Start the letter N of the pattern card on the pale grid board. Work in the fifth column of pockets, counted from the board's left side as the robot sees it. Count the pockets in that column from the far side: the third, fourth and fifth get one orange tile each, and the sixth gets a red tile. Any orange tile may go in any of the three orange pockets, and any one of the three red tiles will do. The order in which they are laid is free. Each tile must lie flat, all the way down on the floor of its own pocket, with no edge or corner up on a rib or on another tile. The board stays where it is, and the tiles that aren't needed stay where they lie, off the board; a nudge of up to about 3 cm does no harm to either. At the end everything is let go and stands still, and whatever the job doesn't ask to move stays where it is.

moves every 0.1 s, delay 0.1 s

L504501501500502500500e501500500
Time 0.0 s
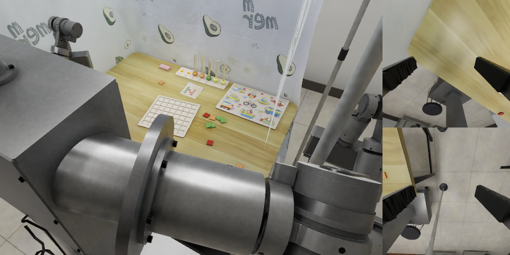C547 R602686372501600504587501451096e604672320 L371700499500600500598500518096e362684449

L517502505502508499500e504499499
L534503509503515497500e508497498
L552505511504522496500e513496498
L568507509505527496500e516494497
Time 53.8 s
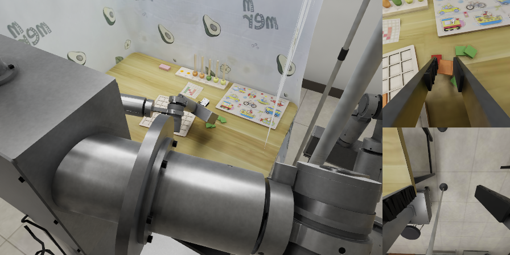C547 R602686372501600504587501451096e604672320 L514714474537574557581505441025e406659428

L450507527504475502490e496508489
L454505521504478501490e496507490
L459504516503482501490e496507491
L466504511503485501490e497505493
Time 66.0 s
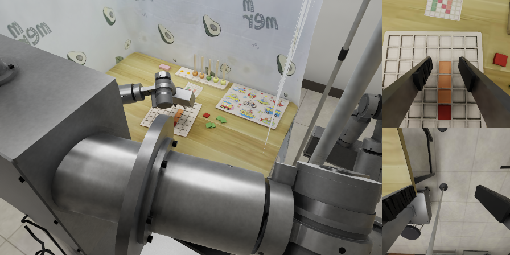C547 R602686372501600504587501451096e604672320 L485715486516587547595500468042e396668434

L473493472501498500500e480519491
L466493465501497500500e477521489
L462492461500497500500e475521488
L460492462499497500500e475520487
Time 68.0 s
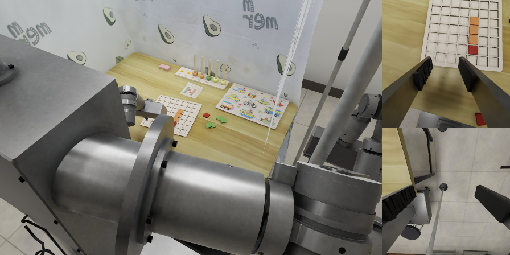C547 R602686372501600504587501451096e604672320 L457708459513587549597500475042e379682425

hold
hold
hold
hold
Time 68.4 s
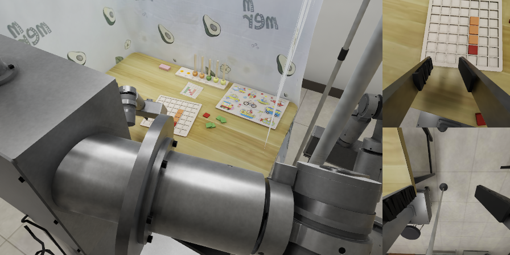C547 R602686372501600504587501451096e604672320 L457708459513587549597500475042e379682425

done
